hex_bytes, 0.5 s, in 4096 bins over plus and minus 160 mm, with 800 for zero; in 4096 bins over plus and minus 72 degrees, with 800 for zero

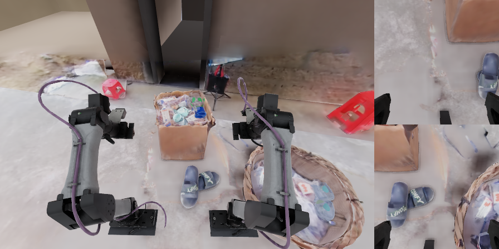R 251 517 399, 1 87 49, 100 -1 0, 90. L -294 529 410, 1 89 45, 100 -1 -1, 90. Camera 1107, 0 75 66, 100 1 0

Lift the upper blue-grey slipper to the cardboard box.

8008008008008008000005B8B13AD37827359CD000
